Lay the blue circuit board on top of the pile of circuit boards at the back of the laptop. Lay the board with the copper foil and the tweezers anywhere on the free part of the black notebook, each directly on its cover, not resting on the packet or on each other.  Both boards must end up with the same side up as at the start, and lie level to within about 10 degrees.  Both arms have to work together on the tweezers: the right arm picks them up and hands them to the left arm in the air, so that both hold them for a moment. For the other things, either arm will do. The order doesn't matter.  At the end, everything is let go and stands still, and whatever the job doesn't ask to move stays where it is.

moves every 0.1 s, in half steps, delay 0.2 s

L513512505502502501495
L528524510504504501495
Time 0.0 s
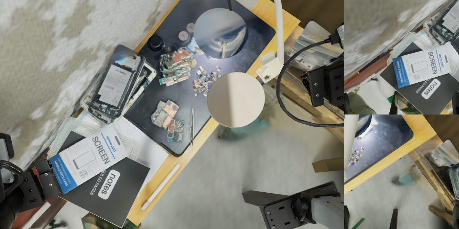C580 R576664305484587546595500533099 L434665254484588544595501532099

L547540517508508501490
L553544517512506502492
L545536512512504502500
L543536511511502504490
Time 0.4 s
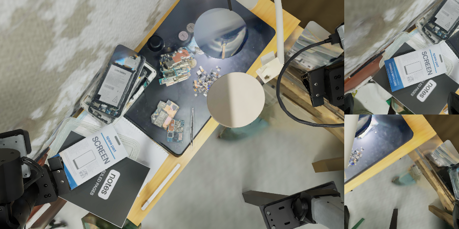C580 R576664305484587546595500533099 L440671257487588546597500526088

L546538514513502505490
L553544517514502503500
L535530510511500504500
L533530510511498504492
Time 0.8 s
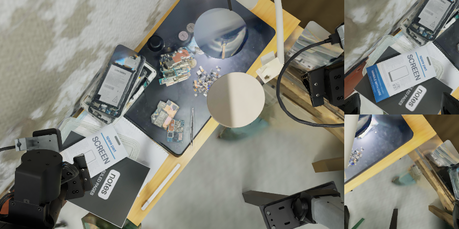C580 R576664305484587546595500533099 L450679260490585552598499519077

L541532517516500504492
L553542519514504503500
L534530512509500503500
L535532515509500503494
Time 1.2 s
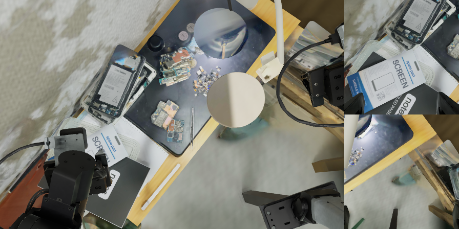C580 R576664305484587546595500533099 L459685263492582557599499515069

L543540522511500504494
L556554522511504506500
L536544513506500506500
L535540515506500506500
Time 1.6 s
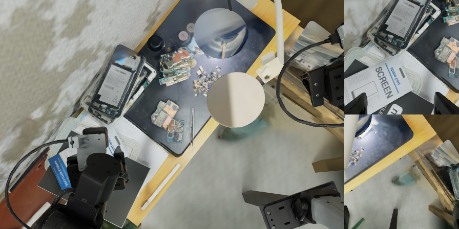C580 R576664305484587546595500533099 L468691266495578563599498510064

L543536522511500504500
L557548525511504506500
L538542514506502506500
L537540515506500506500
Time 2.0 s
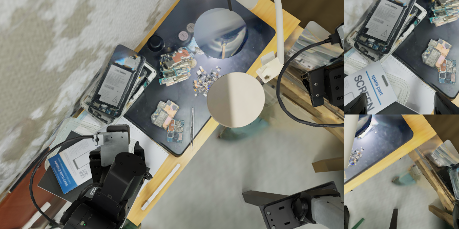C580 R576664305484587546595500533099 L477697270498575567600498506064

L546536521511502504500
L560546524511504504500
L538542514506502506500
L534544512506500506500
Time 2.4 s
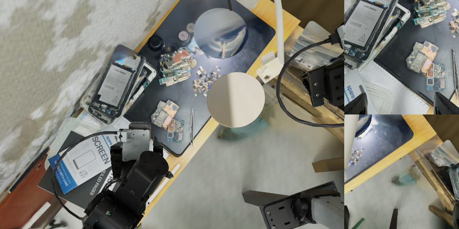C580 R576664305484587546595500533099 L487703274500571570600498501064

L540544519511502506500
L553554519511504506500
L535548510505502508500
L524548509505502508500
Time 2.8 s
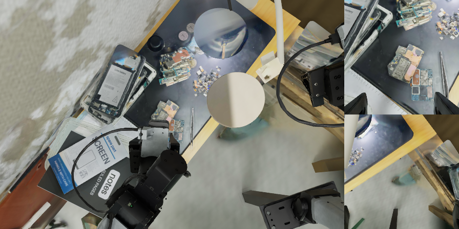C580 R576664305484587546595500533099 L496710277503568573600498497064

L521542512509502505500
L523546508506502506500
L516546502503502510500
L510536502504502508500
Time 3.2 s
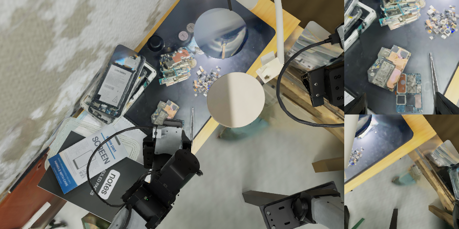C580 R576664305484587546595500533099 L502717280505565576600498495064

L504530501504502508500
L500528500504502508500
L501528498504502508500
L501526496504502508500
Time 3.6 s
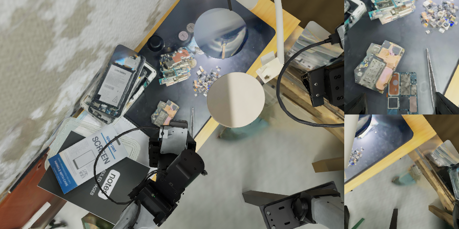C580 R576664305484587546595500533099 L505722281505565576600499494064

L499522496502500507500
L497522497502500507500
L496522499504500506500
L497518497502500505500
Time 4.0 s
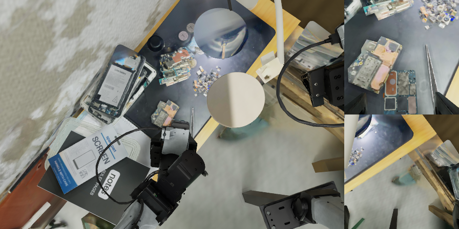C580 R576664305484587546595500533099 L505725281506564577600500492064

L495516496502500507500
L495510496502500507500
L495508496502500507500
L495508496502500507500
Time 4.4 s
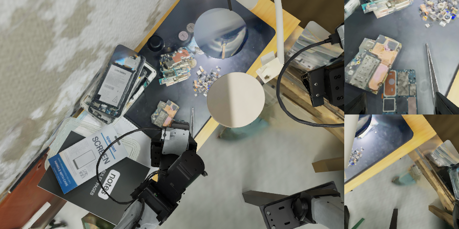C580 R576664305484587546595500533099 L505727281506563577600500492064

L495508496502500507500
L495508496502498507500
L497508497
L497508497
L497508497
L496506499
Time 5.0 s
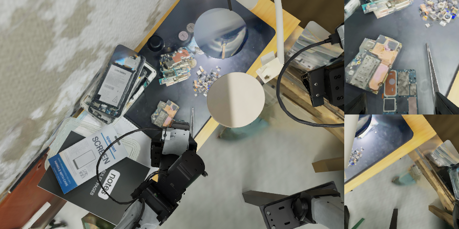C580 R576664305484587546595500533099 L505727281506563577600501492064

L497506497
L496506499
L496504499
L496504499
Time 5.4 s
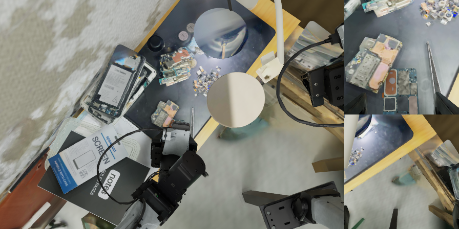C580 R576664305484587546595500533099 L505727281505563577600502492064

L496504499
L496504499
L496504499
L497504497
L499504497
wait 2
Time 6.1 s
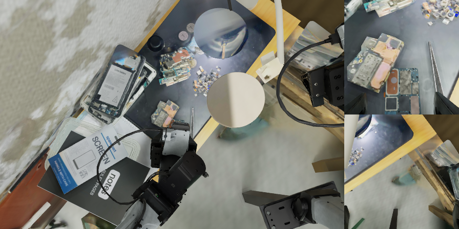C580 R576664305484587546595500533099 L505727281504563577600503493064

hold
L498516499
L496530499
L495532496
L495530496
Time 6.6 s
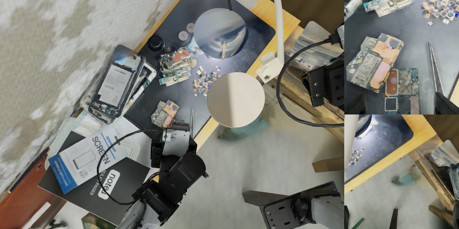C580 R576664305484587546595500533099 L505728281504562578600502493064

L497520501
L497518501
L497518501
L497518501
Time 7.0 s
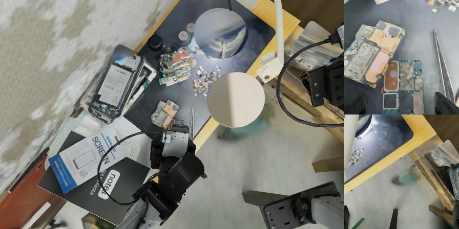C580 R576664305484587546595500533099 L504733280504563578600503493064

L497512501
L496514499
L496520499
L495520496
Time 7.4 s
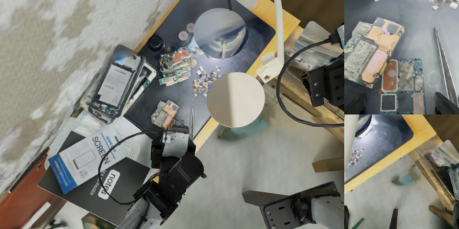C580 R576664305484587546595500533099 L505735281504562578600503493064

L496520494
L494520494494502500500
L494520494494502500500
L495520492494502500500
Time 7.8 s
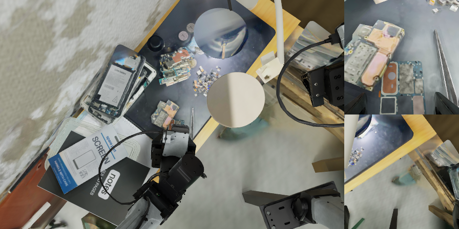C580 R576664305484587546595500533099 L505735281504561579600503493064

L496520492494502500500
L496520492494502500500
L495520492493502502500
L494520494493502502500
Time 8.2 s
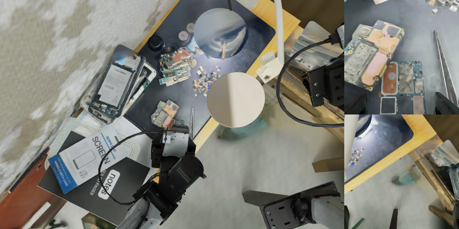C580 R576664305484587546595500533099 L505735281504560580600503493064

L494520494494502500500
L496520494494502500500
L496520492492502499500
L496520492492500499500
L496520492492500499500
L496520494492502499500
L496520494494502500500
L496520492491502501500
L496520492492502499500
L496520494492500499500
L496520492492500499500
L496520492492502499500
L496520494494502500500
L496520494491502501500
L495520492491500501500
L496520492492500499500
L496518494492500499466
L496520494492502499466
L496520492492502499484
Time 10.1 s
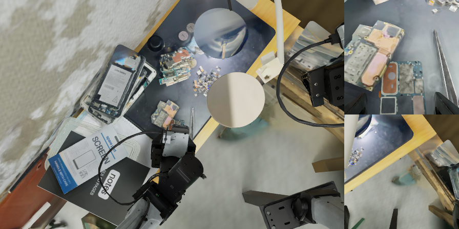C580 R576664305484587546595500533099 L505735281504560580600503493055

L496520492492502499489
L498520493492502499489
L496520492492502499489
L498502495492504499490
L499484496492506499490
L501448503492512499490
L508410513494518498490
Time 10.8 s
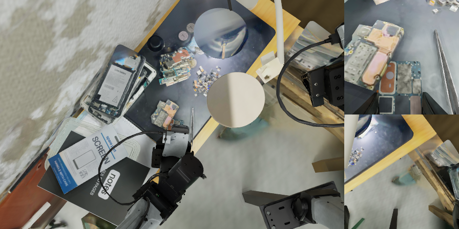C580 R577664305484587546595500533099 L504735281504561580600503493041

L515376541499526496490
L522344569506532489490
L526364563512526485490
L524376568509532486490
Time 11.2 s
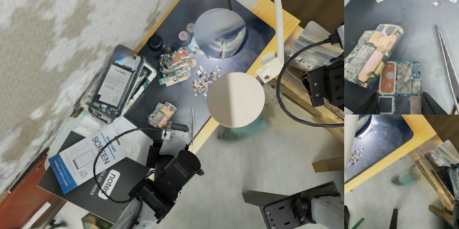C580 R577664305484587546595500533099 L502729281505568573599509485041

L518392574503540491490
L514396592505544491490
L514410597507546492490
L519444573501544496490
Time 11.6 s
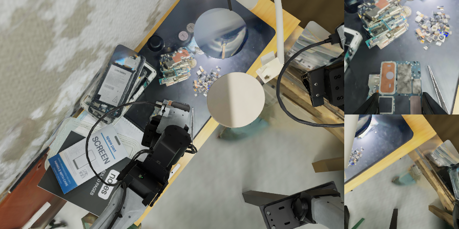C580 R577664305484587546595500533099 L503713292516566573596506473041

L520462569499546497490
L517460576499546496490
L515454576505542493490
L512456579505544493490
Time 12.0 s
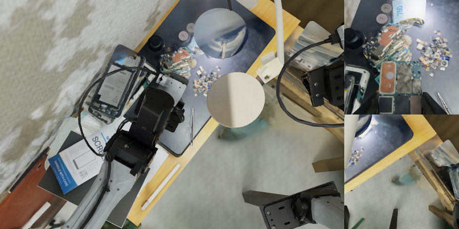C580 R577664305484587546595500533099 L502707305528568568590506457041

L512458579505548493490
L513460571505542491490
L510478567507544492490
L512492568505548491490
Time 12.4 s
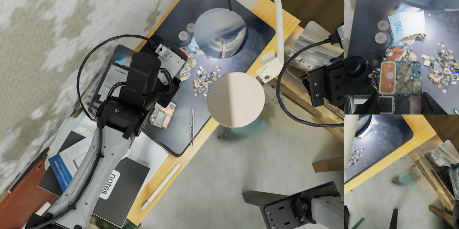C580 R577664305484587546595500533099 L502706318539570560581505441041

L513494553505540491490
L509516529507532492490
L512522509507526492490
L513518505508520490490
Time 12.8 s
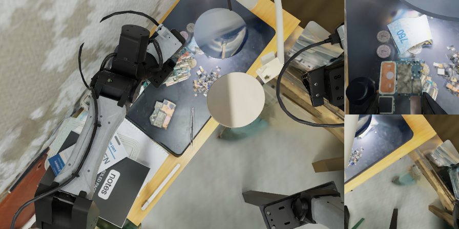C580 R577664305484587546595500533099 L501711328548571552570504429041

L508534496503516492490
L502546494496512492490
L499546496496508494490
L497534497496506494490
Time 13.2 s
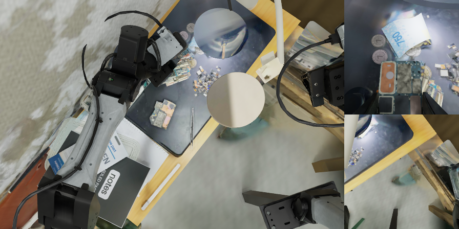C580 R577664305484587546595500533099 L503715329553568551564507423041

L497524497498506493490
L498516499498506493490
L496516499498506493490
L496516499498504493490
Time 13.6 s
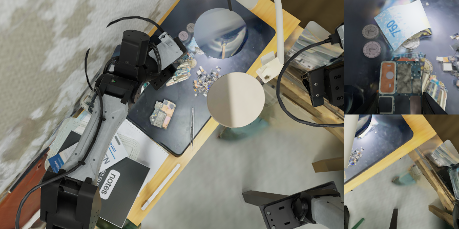C580 R577664305484587546595500533099 L503721329554568550563507422041

L496518499496504492490
L495522496496504494490
L493524495493504495490
L493524495493502495490
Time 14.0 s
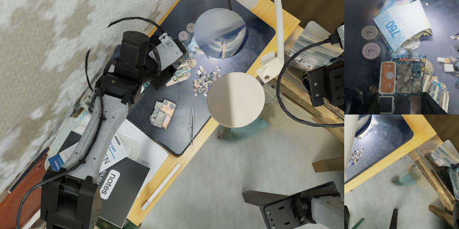C580 R577664305484587546595500533099 L504721329555567550562507422041

L493524495493502495490
L494524494493502495490
L494524494493502495490
L491522495492502497490
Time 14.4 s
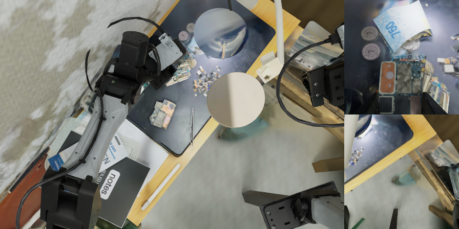C580 R577664305484587546595500533099 L504722330556566550562507422041

L492522493492502497490
L491522495492502497490
L491522495492502497490
L492522493492502497490
L492522493492502497490
L492522493492502497490
L492522493492502497490
L491522495492502497490
L493522495492502497490
L493522495494500500490
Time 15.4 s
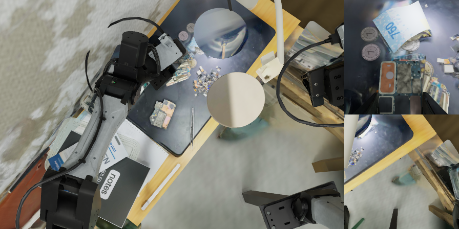C580 R577664305484587546595500533099 L504722329556566550561507421041

L493520495
L493520495
L493520495
L493520495
L493520495
L493520495
L493520495
L492520497
L492518497
L494518498
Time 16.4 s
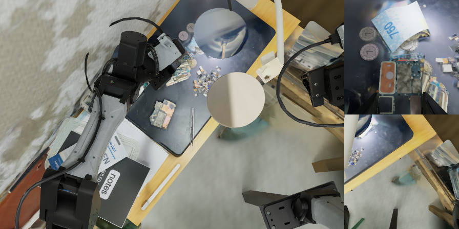C580 R577664305484587546595500533099 L504722329558565549561506421041

L494518498
L494518498
L499480504504500499508
L504442512514500497500
L506420524521500495529
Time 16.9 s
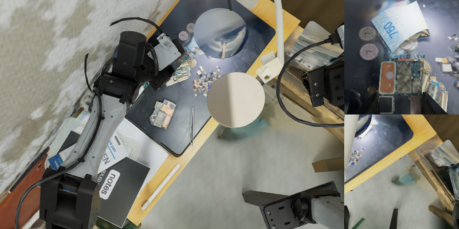C580 R577664305484587546595500533099 L504722329558565549561505421041

L509398535528500493529
L511378536528500493515
L511358536528500493500
L500358506521492495500
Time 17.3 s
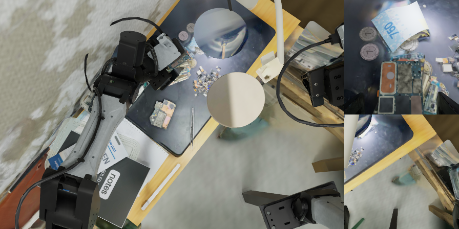C580 R577664305484587546595500533099 L504721330558565549561506421069

L487370472515486499500
L482376455511482500500
L485378448513480498507
L487394442514476497507
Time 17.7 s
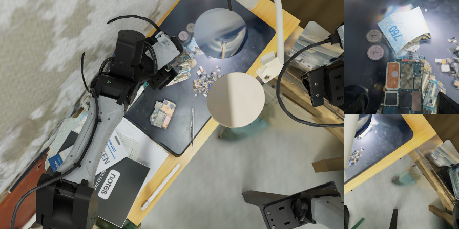C580 R577664305484587546595500533099 L501717328555566551563507423070

L490420433511476498500
L502424454512482496500
L510424455513480494500
L514424450513476494500
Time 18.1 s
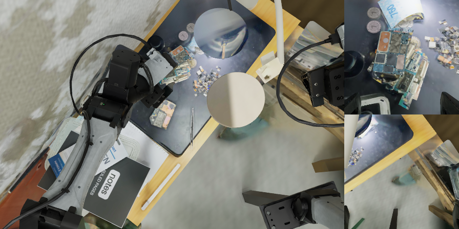C580 R577664305484587546595500533099 L496716316547571553570507429076

L515428435511472493500
L517418464515478493500
L516422474516476491500
L514430478516476491500
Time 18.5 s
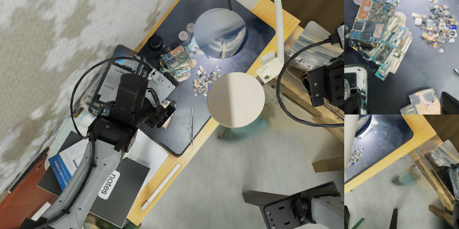C580 R577664305484587546595500533099 L497719304540574554576506436076

L517436470513478492500
L519430481516482491500
L517428495519484490500
L514430503519484488500
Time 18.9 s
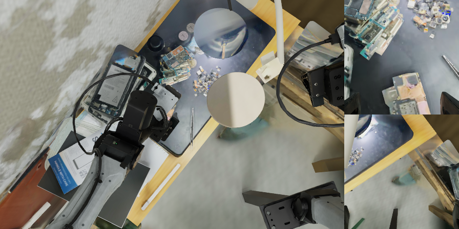C580 R577664305484587546595500533099 L497722297533577555582506442076

L516434504519488490500
L518432504519490490500
L519430507519492488500
L520426509519492488500
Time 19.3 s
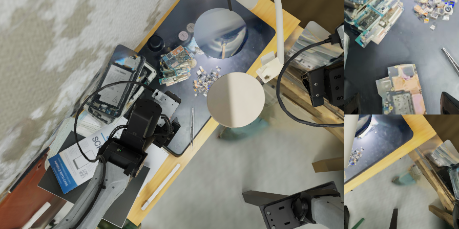C580 R577664305484587546595500533099 L497724294529577556585506447076

L519428511519494488500
L521428514521494488500
L520426516521496488500
L520424516519496488500
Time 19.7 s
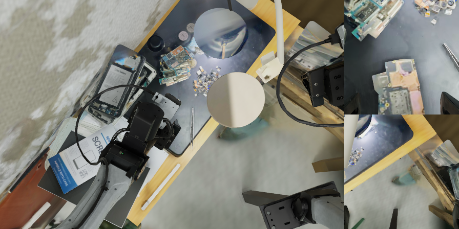C580 R577664305484587546595500533099 L497726293528578557586506449076

L520422516519498488500
L522422516519498488500
L522422516519498488500
L522422516519498488500
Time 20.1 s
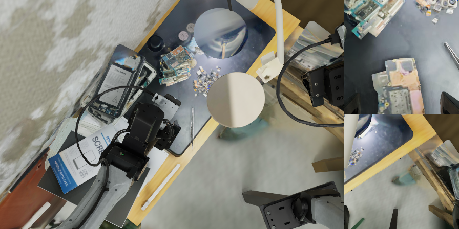C580 R577664305484587546595500533099 L497726293527578557587506450076

L522422516519498488500
L522422516521498488500
L522422516521498488500
L517430512516498491500
L511440510513498492500
L511444510513498492500
L511444510513500492500
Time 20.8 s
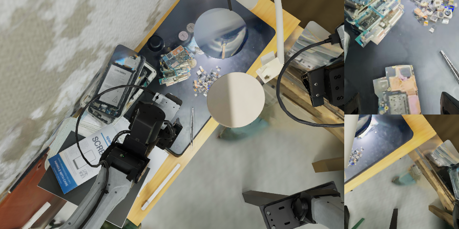C580 R577664305484587546595500533099 L498724294528575560587506451076

L511444510513500494500
L511444510513500494500
L511444510513500492500
L511444510513500492500
L511444510513500494500
L511444510513500494500
L513444511513500492500
L511444510513500492500
L511444510513500494500
L511444510513500494500
L513444511513500492500
L513444511513500492500
L506462506508496495500
L503480503506492496500
L498502499503490497500
L498518499501490498500
L499524502501492498500
L501524503499492497500
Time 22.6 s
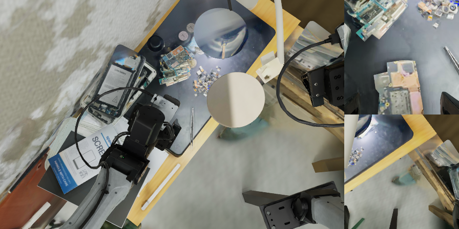C580 R577664305484587546595500533099 L497726293526576560588506453076

L503520503
L506512506
L507506509505496498500
L506504506
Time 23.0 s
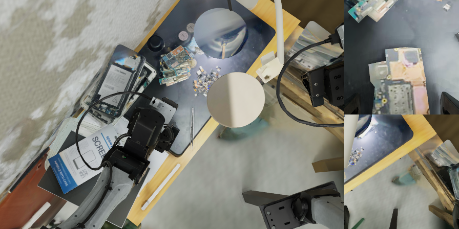C580 R577664305484587546595500533099 L495732292524578558589506456076

L508502507
L507506505
L508512503
L506518500
